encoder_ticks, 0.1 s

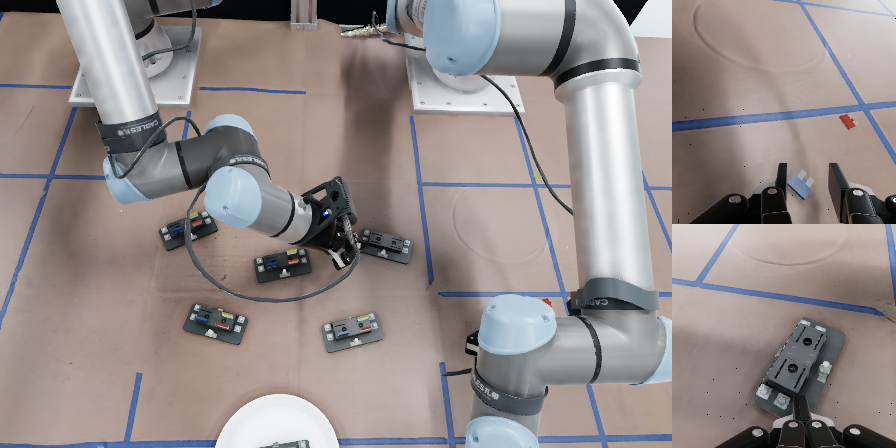R joints 108 -54 109 -151 -48 -82, 464 110 20, -15 67 -73, 98 21 0, 0. L joints -90 -147 -53 -114 116 180, 628 360 30, -64 43 -64, 31 90 30, 32. Camera 871 14 798, -50 6 -86, 2 100 6
3280,1429,3292,327,1502,1113,0,1027,371,1446,754,3365,4100,32

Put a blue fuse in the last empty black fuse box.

3280,1429,3292,327,1502,1113,0,999,380,1408,783,3437,4257,32
